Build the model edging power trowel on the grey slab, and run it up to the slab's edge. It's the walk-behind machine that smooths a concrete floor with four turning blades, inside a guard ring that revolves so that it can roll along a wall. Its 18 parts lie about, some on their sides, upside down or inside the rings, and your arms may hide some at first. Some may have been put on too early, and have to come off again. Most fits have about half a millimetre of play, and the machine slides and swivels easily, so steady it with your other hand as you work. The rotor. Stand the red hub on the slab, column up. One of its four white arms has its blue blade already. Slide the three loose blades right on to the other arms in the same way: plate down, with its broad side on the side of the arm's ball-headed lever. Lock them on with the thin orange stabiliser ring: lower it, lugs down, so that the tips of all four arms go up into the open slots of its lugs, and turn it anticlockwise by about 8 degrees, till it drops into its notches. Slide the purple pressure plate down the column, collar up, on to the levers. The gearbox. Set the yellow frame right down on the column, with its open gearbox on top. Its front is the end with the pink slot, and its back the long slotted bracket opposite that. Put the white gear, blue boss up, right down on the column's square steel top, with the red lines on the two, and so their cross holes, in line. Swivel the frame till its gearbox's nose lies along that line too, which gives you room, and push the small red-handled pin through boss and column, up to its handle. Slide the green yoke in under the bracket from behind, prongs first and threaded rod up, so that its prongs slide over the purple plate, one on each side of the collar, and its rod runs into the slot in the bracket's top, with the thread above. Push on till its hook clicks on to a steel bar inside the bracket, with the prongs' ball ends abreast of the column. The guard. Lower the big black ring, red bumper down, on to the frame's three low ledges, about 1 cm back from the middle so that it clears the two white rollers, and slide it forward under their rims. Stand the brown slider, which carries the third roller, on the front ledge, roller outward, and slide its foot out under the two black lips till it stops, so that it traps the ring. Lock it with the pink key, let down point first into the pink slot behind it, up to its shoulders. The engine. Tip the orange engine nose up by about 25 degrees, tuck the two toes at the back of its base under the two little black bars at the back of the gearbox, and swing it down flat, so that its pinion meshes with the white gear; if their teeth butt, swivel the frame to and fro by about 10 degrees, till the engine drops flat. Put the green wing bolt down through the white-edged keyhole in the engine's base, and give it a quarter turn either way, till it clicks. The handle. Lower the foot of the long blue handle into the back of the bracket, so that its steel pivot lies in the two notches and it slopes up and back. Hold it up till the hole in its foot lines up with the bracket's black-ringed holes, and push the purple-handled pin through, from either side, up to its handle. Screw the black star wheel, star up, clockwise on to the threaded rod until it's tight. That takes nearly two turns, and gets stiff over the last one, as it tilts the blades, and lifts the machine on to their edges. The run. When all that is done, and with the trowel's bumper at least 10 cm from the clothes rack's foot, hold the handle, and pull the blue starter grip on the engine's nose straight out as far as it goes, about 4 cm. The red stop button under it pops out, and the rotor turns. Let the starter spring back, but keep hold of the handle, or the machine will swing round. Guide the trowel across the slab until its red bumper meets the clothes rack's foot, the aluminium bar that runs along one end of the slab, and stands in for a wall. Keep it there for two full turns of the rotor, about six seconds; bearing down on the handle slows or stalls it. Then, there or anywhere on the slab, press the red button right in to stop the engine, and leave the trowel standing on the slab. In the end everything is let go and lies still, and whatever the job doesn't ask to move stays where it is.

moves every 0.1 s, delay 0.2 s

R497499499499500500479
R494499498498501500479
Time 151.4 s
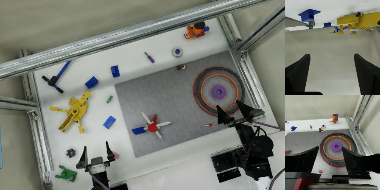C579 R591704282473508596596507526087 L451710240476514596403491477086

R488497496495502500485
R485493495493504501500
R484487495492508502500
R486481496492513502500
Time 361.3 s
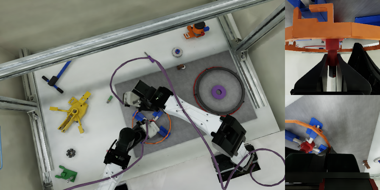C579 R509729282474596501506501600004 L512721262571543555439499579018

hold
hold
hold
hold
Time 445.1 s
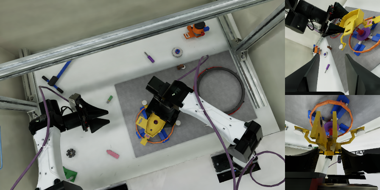C579 R515707263485596478585501447070 L467687267588532536496579439050

hold
hold
hold
hold
hold
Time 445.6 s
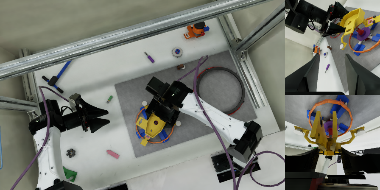C579 R515707263486596477585500447070 L467687267588532536496579439050

R500502501
R500505501
R500508502
R500511502
R498511504
R498511505
R498511505
R498509504
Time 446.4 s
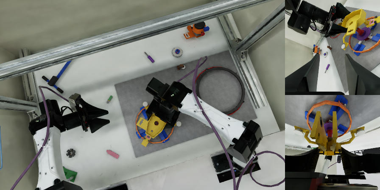C579 R516709262487596477585499447070 L467687267588532536496579439050

R498507504
R498504503
R498504503
R498504503
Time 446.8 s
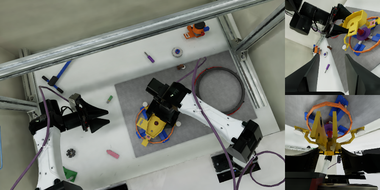C579 R516710262487596477585499447070 L467687267588532536496579439050

R498504503
R498503503
R498502503
R498501503
R499500502
hold
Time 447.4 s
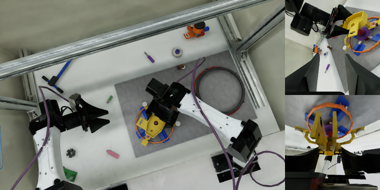C579 R515711263487596477585499448070 L467687267588532536496579439050

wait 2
R500500501
R500501501
R501503501
R501504500499501499490
R502505500
